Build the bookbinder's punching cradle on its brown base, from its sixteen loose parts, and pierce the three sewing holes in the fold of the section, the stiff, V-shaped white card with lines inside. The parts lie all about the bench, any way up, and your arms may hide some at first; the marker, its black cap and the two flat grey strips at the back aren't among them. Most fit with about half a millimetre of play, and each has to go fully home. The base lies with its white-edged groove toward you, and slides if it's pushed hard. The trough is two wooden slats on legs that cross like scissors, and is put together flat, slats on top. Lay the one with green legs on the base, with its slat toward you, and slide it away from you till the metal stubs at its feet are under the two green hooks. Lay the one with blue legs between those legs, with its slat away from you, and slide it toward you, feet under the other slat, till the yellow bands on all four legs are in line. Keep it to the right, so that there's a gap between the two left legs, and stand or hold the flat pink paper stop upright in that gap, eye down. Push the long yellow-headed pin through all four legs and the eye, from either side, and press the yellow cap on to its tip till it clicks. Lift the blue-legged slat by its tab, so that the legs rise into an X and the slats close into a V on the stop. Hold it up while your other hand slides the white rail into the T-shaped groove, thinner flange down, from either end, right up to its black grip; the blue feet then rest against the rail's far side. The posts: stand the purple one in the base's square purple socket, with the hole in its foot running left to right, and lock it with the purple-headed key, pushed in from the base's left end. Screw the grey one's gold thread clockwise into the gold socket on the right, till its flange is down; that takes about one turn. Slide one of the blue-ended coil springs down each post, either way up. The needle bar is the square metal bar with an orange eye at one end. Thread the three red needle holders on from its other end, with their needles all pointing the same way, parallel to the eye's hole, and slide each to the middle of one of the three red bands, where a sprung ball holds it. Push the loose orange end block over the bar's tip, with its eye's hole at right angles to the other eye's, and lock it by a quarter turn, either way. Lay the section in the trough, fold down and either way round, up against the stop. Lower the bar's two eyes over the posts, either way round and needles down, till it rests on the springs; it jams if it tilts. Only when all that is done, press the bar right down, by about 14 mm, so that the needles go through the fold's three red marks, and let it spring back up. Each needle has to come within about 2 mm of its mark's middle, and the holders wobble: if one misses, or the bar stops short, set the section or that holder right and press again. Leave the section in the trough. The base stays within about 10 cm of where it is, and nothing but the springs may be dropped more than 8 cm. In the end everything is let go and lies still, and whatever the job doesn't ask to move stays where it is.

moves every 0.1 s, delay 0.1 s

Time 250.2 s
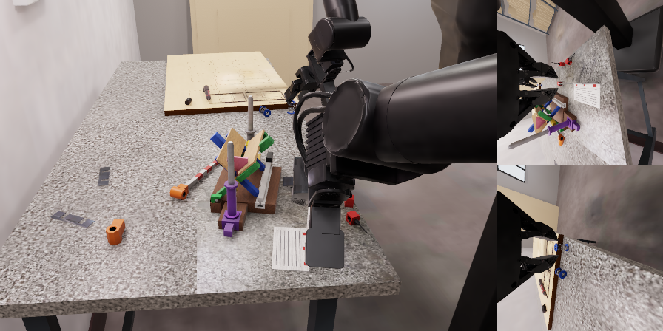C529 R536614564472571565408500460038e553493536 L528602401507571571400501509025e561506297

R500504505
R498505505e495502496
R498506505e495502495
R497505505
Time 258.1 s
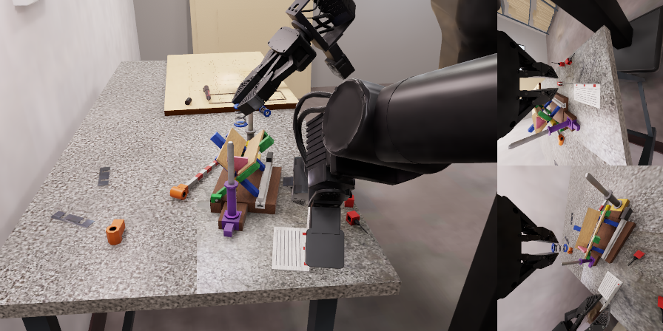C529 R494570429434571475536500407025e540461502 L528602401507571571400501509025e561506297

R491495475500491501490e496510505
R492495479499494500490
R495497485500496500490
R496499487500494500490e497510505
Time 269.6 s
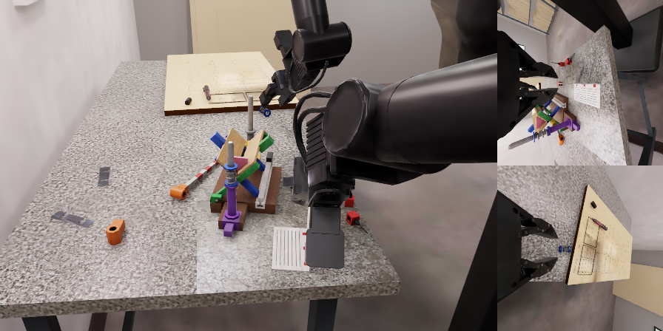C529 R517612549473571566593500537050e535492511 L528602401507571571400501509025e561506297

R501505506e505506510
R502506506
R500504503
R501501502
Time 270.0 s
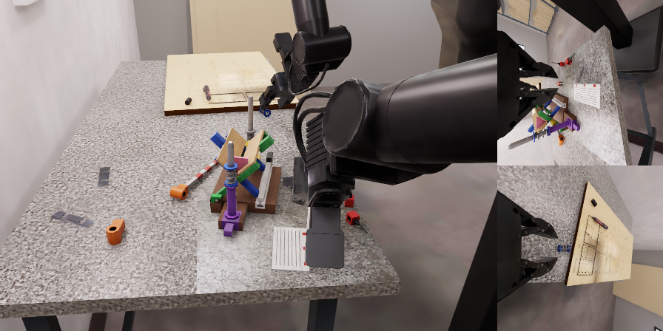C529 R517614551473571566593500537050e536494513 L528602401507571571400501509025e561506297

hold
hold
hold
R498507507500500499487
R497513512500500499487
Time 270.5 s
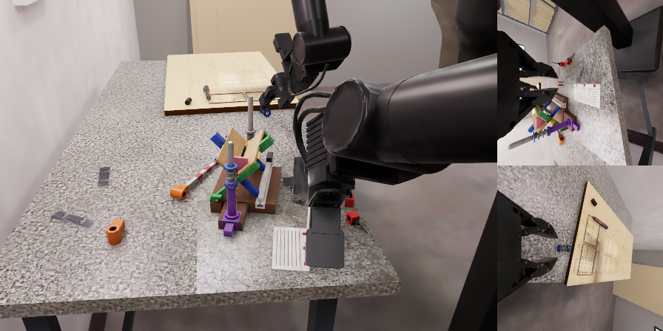C529 R517615551474571565593500537049e536495513 L528602401507571571400501509025e561506297

R496512513501500500490
R497510510
R497508508e506508510
R498506506e506506512
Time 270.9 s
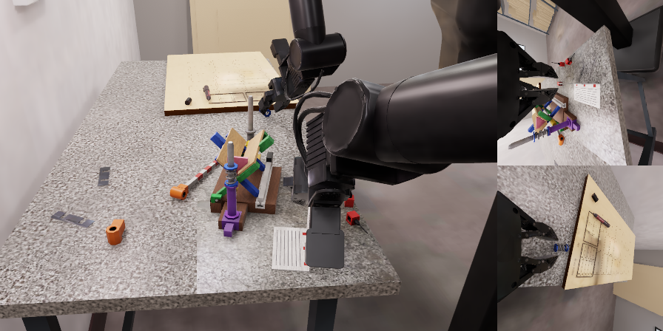C529 R515620555473571566593500538039e536498514 L528602401507571571400501509025e561506297

R502505505
R498505504
R497505504
R498505506
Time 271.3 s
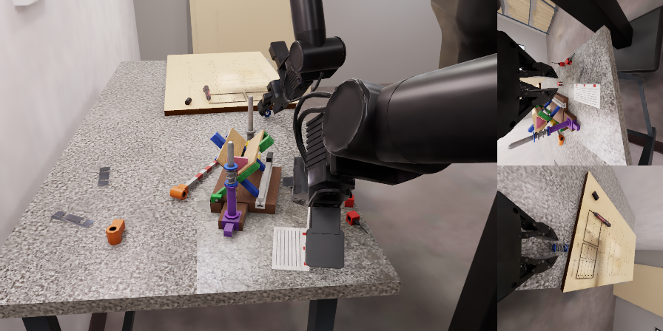C529 R514622557474571566593500537039e538500517 L528602401507571571400501509025e561506297

R499505505e505505508
R500503503e505503508
R502501501
R499500499500501500462
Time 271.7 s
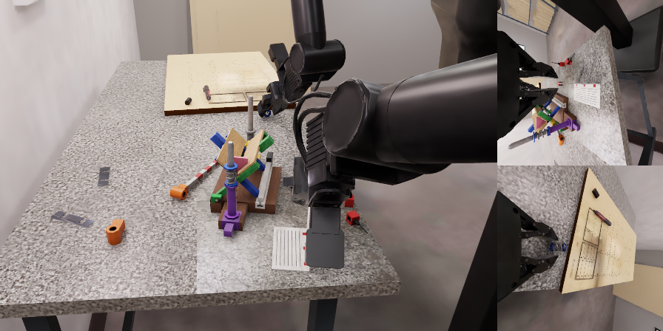C529 R514623559474571566593500537039e539502518 L528602401507571571400501509025e561506297

R499499500500500500462
R499500500500500500473
R499500500500500500477
R499500499500500500477
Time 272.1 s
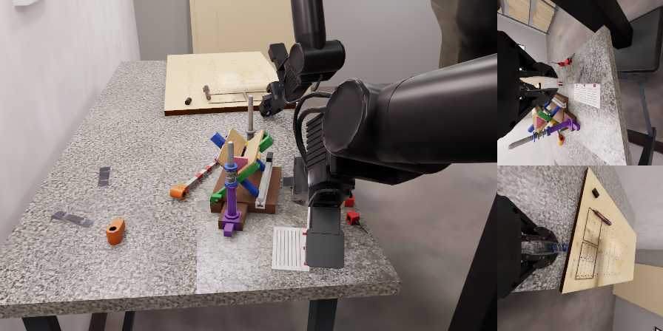C529 R514623559474570566593499537025e539501518 L528602401507571571400501509025e561506297

R499500499500500500477
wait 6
R500489500
R500478501
R498473494493502499490
R497474487486504499490
R491470480483505500490
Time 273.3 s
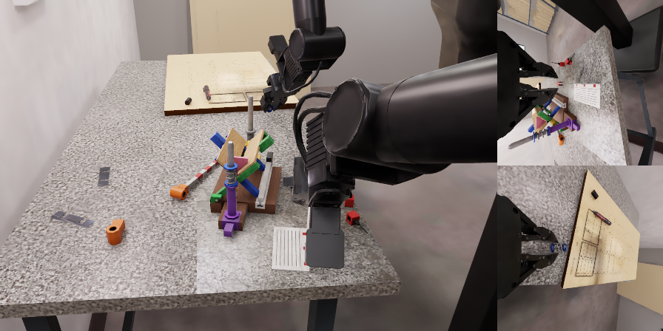C529 R515617556477576561594500535025e540491520 L528602401507571571400501509025e561506297

R491469475483505500490e527447521
R489468471483505500490e531454521
R491470468482505500490
R487469465482505500490
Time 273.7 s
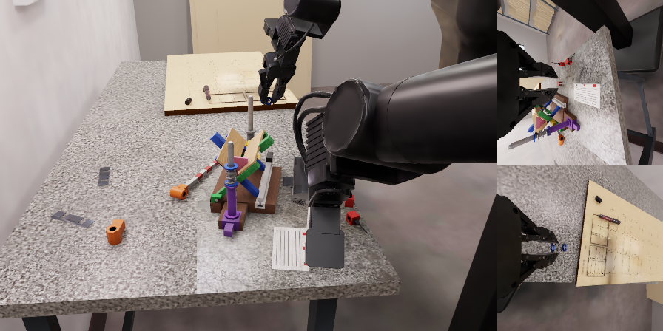C529 R514607544484590541596505527025e550472527 L528602401507571571400501509025e561506297

R489470465483505500490
R487470464483505500490e534485521
R489471462482505500490e535494524
R487472461481505501490
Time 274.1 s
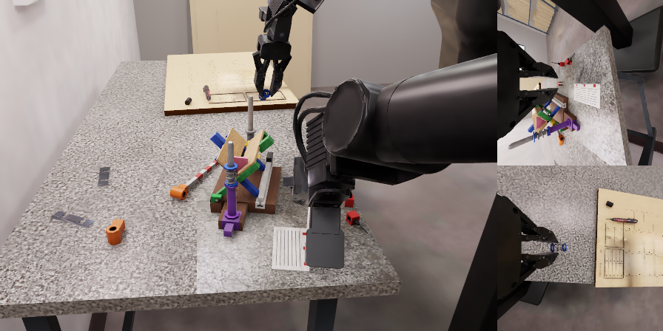C529 R511597529489598518598507519025e562463534 L528602401507571571400501509025e561506297

R487472462482505500490
R488475466484505500490
R489478468485504500490e517510515
R492483476489503500490e514512513
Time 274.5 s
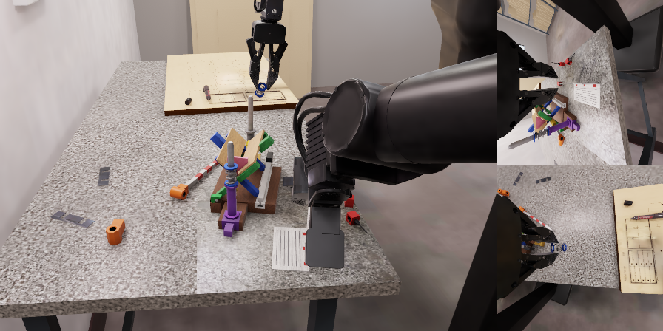C529 R508587513492599494599509510025e571463540 L528602401507571571400501509025e561506297

R492484474488504500490
R494483470486504499490
R493486477489503500490
R494487476489503499490
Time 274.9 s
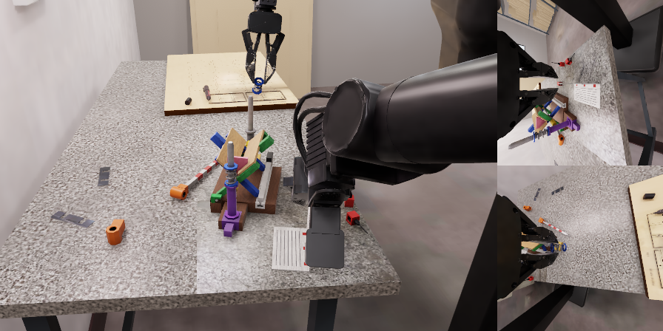C529 R505580502492597477600509503025e575466543 L528602401507571571400501509025e561506297

R495485470486504498490
R494488478489503500490
R495489479489503500490
R496488475487504498490
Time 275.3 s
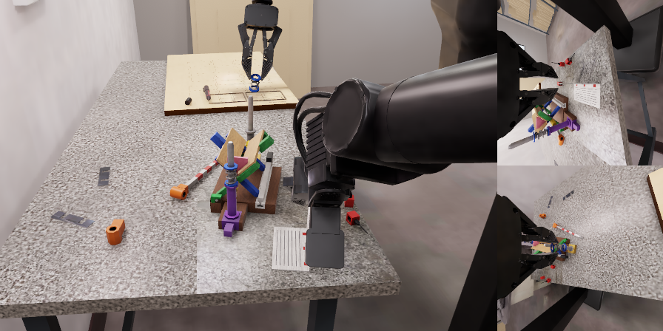C529 R504575491492592461600507497025e575469545 L528602401507571571400501509025e561506297

R496490480489503499490
R496493484490503499490
R497495485490503499490
R497496487492503499490
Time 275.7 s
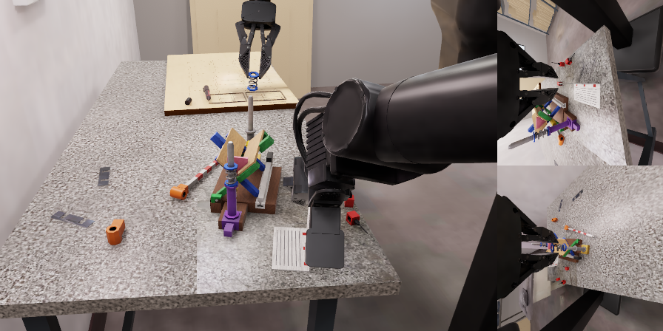C529 R502571483492584447600504492025e576472546 L528602401507571571400501509025e561506297

R498497489494502499490
R498497492495501500490
R498499494494502500490e502510504
R498501494493503499490
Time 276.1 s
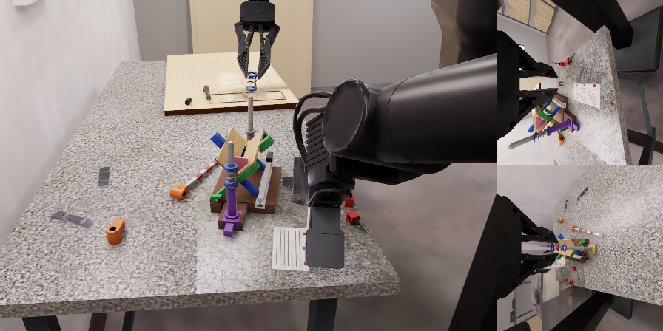C529 R501569478491579440599503489025e575474547 L528602401507571571400501509025e561506297

R499502493492503499490
R499502493492502499490
R499502495493502499490
R499502498497501499490
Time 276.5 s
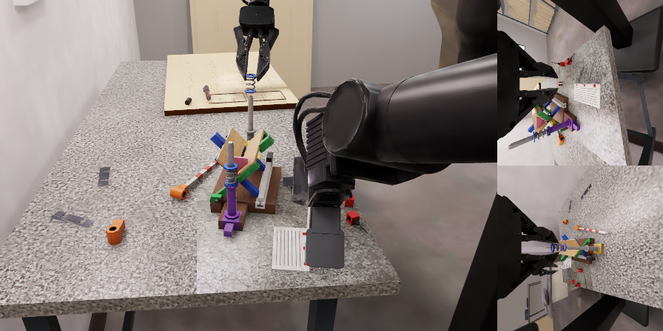C529 R501569475490572432599500486025e576478548 L528602401507571571400501509025e561506297

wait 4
R501501500
R501502501
R501503501
R501504501
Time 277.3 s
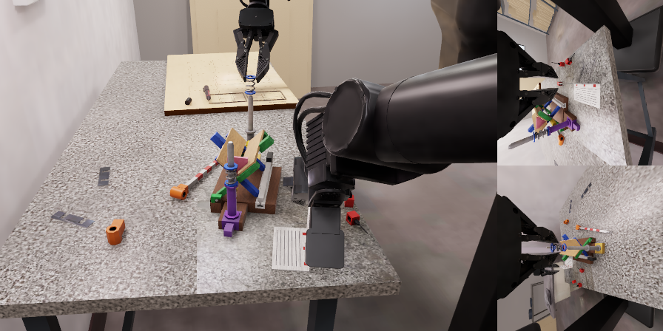C529 R501570475491571430599499485025e575479548 L528602401507571571400501509025e561506297

R501505501
R501506501
R500507501
R500508501
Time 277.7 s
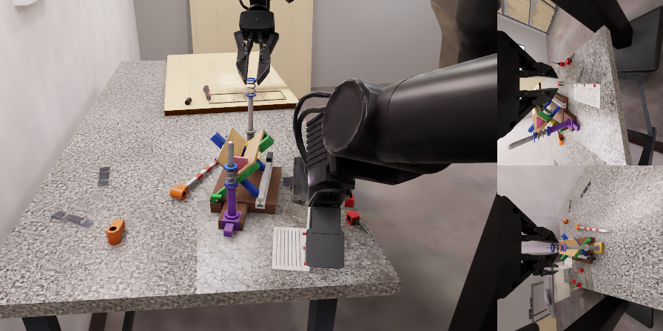C529 R501572475490571430599499485025e575480548 L528602401507571571400501509025e561506297

R500509501
R500510501
R501512500
R501514500
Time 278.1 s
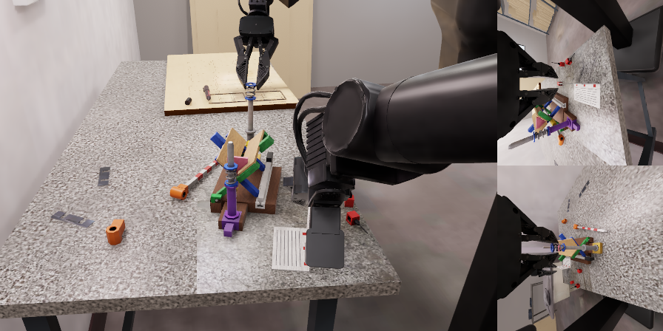C529 R501575475490571430599499485025e574481548 L528602401507571571400501509025e561506297

R501517500
R501519501
R500521500
R500522500
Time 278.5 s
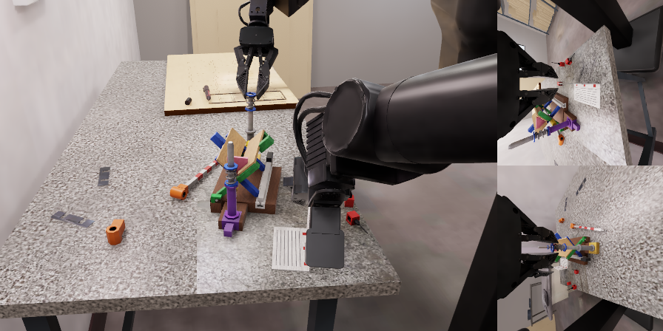C529 R501581475490571430599499485025e571483547 L528602401507571571400501509025e561506297

R500516500
R501514500
R501512500
R501511500
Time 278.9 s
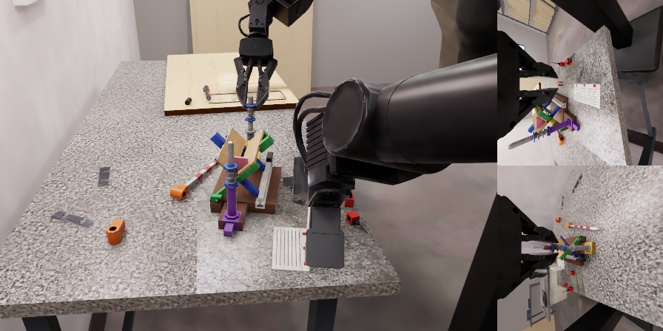C529 R501587475490571430599499485025e568486546 L528602401507571571400501509025e561506297

R501510500
R501509500
R501509500
R501508500
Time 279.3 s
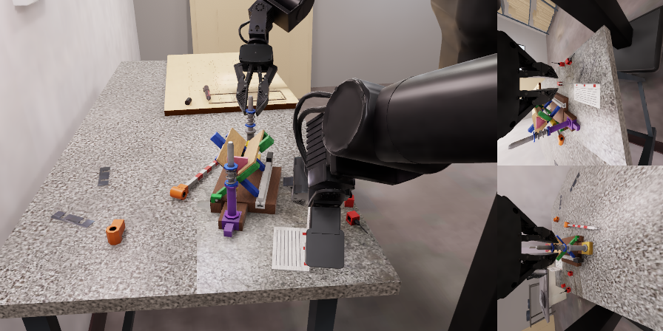C529 R501591475490571430599499485025e567488545 L528602401507571571400501509025e561506297

R501507500e501507501
R500504500e502505502
hold
hold
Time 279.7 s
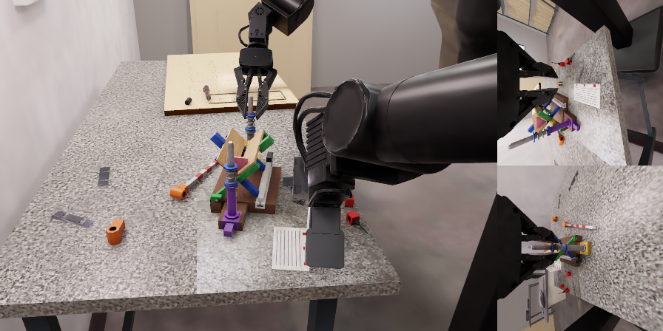C529 R501593475490571430599499485025e567490546 L528602401507571571400501509025e561506297

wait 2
R501500500500500501514
R501500500500500501514
R500500500500500500512
R500500500500500500505
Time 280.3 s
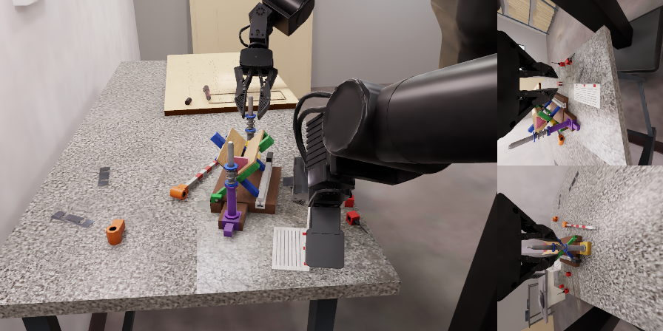C529 R501593475490571430599500485034e567490546 L528602401507571571400501509025e561506297

hold
hold
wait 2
R501496504 L500507507500500500487
R501493507 L500512513500500500487
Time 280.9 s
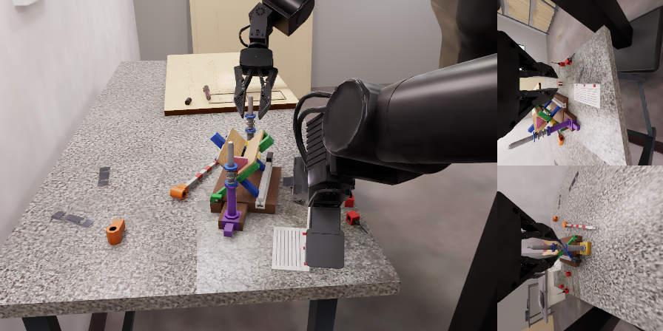C529 R501593475490571430599500485037e567490546 L528602402507571570400501509024e561507297

R500492508 L501512515501500500490
R500493507 L501511512
R501495505 L501509508
R501495505 L502506506
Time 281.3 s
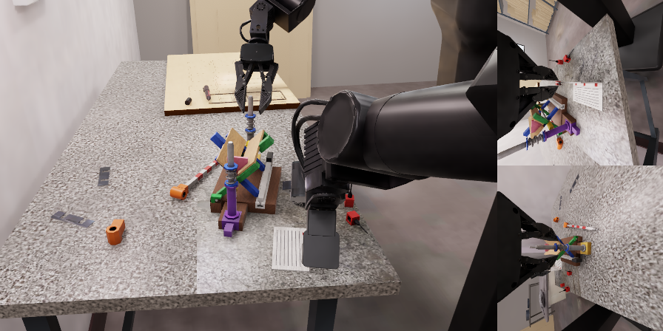C529 R501590478490571430599500485037e570489547 L528606406507570571400500509013e559513299

R501494506 L501505504
R500494507 L501506504
R500494506 L501506504
R500495506 L501505504
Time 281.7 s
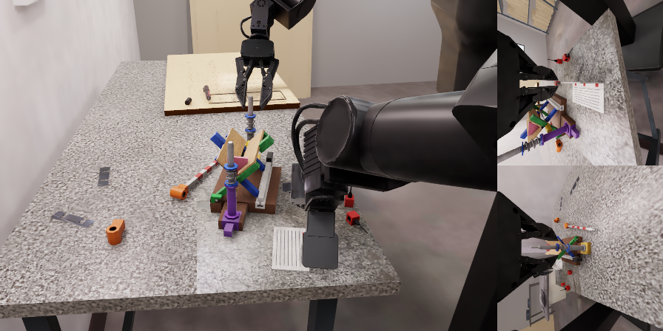C529 R501588480490571430599500485037e571488548 L528608408507570571400500509013e559516300

R501495505 L501505504
R500497504 L501503502
R500498502
L500501500500500500487
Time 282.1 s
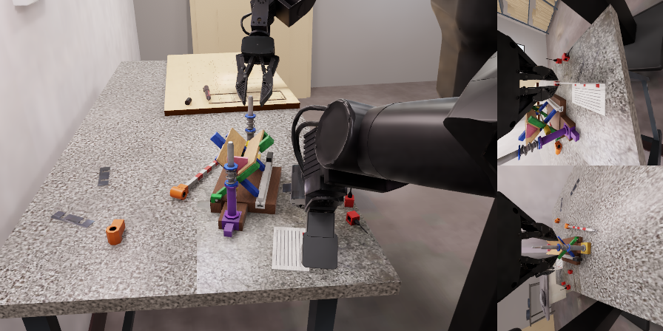C529 R502587481490571430599500485037e573488548 L528609410507570571400500509013e558517300

L500501500500500500487
L500501500500500499493
hold
hold
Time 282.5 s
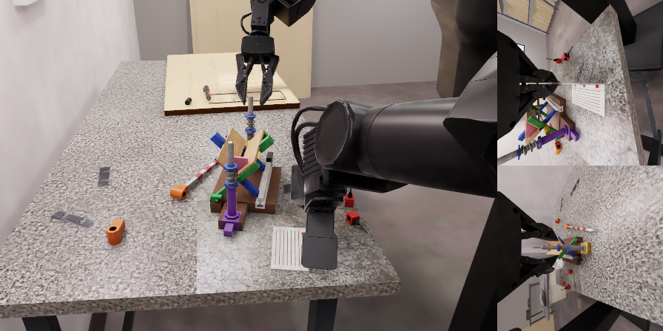C529 R502587481490571430599500485037e573488548 L528609410507570571400501509002e558517300

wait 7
L500489500
L499478501
L498460504
L497449507
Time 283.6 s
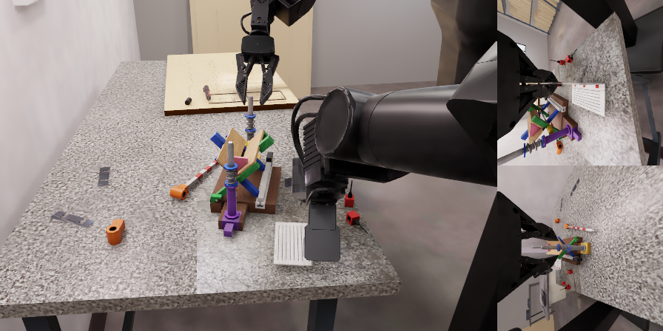C529 R502587481490571430599500485037e573488548 L529604410508570571400503509001e558515300

L495445512501501506499
L493446517501501509499
L492450524502502512499
L489453530503502516499
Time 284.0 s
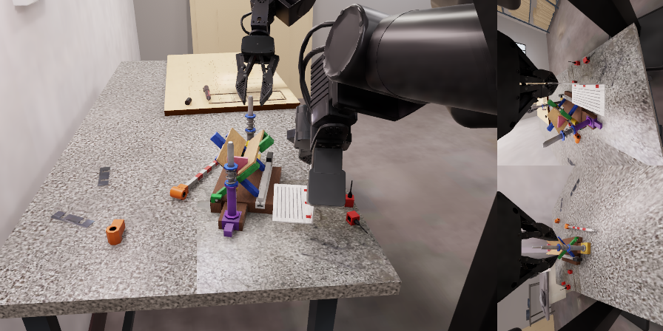C529 R502587481490571430599500485037e573488548 L528585415504571571400496509001e557508299

L489460536503502517499
L490465540503503518499
L490473542504503518499
L490479541504503518499
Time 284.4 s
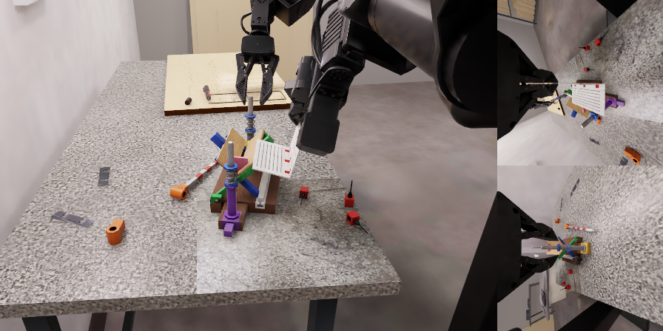C529 R502587481490571430599500485037e573488548 L522572427488568572404473510001e550515303

L497487529503503511499
L498492529503503510499
L490498532502502515499
L498498527502503510499
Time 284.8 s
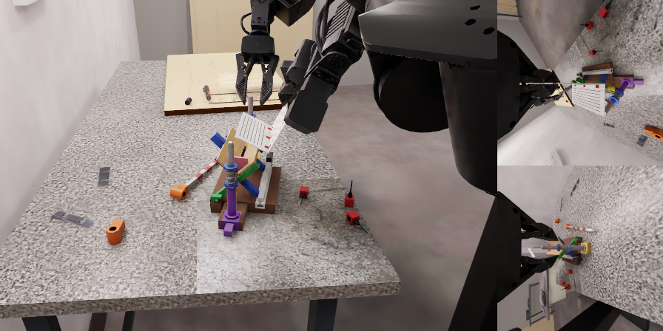C529 R502587481490571430599500485037e573488548 L517569439476563574412454510001e542526313

L498504525502502509499
L488509528502501513499
L496512526501502510499
L496516522501502508499e482498518
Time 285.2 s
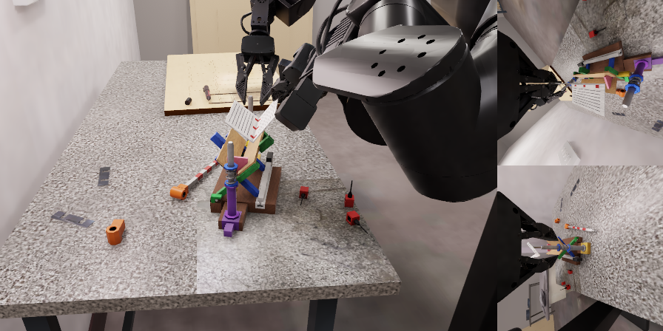C529 R502587481490571430599500485037e573488548 L514571450468556576421440511001e535532323

L492521521502501509499e482495516
L490522518501501509499
L496514511500501505499
L498512507
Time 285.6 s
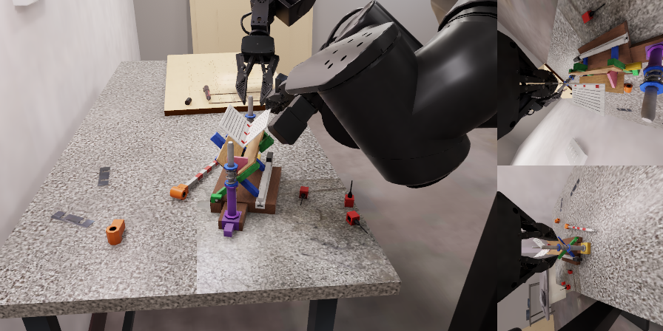C529 R502587481490571430599500485037e573488548 L511580457462551577428432510001e530533329

L497512506e489491506
L497514504e487488506
L495508504
L495505503
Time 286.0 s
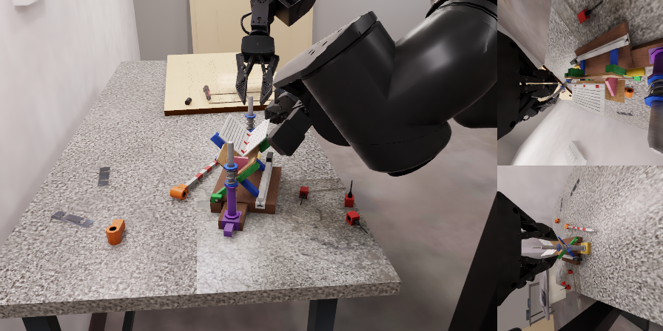C529 R502587481490571430599500485037e573488548 L511586459462551577428431511001e527532332

L498505503
L499505503e492492504
L499505503501501501499e491490505
L497502503
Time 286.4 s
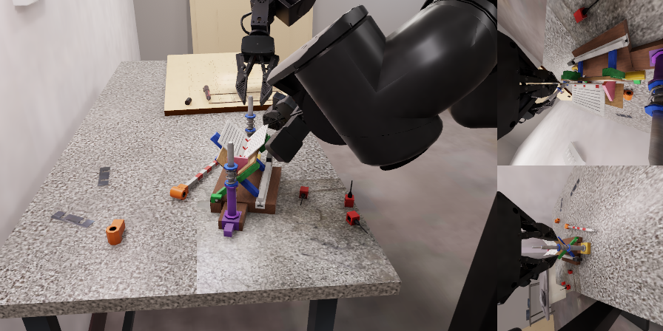C529 R502587481490571430599500485037e573488548 L510589460463551577428431511001e526531333

L496502502
L499501502
L500498501
L500497501e497497502
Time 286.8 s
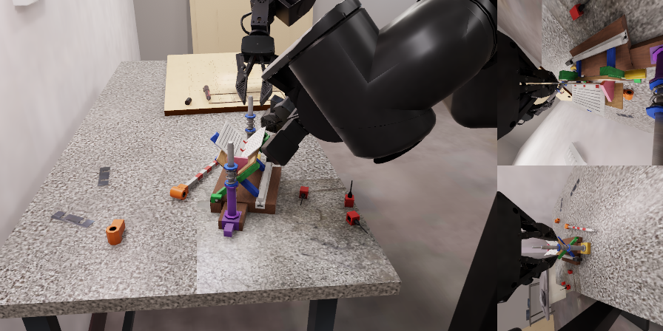C529 R502587481490571430599500485037e573488548 L509590460462551577429430511001e524529334

L500497501e497497502
L500496502
L500497502
L500497502
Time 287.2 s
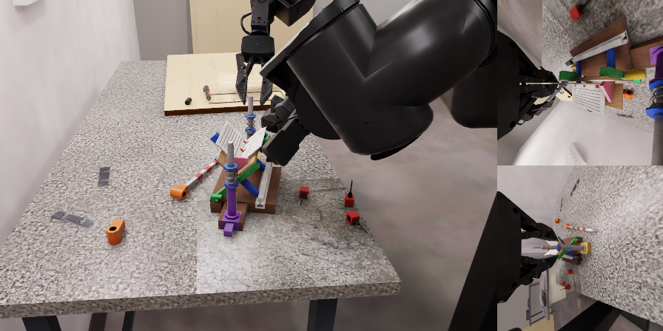C529 R502587481490571430599500485037e573488548 L509591460462551577429430511001e524529334

L500498501
L499498501
L499498501
L500497501
L500497501
L500497501
L500498500
L500500499
L499502498
L498503497
L498501496e496492499
L499500495e496490498
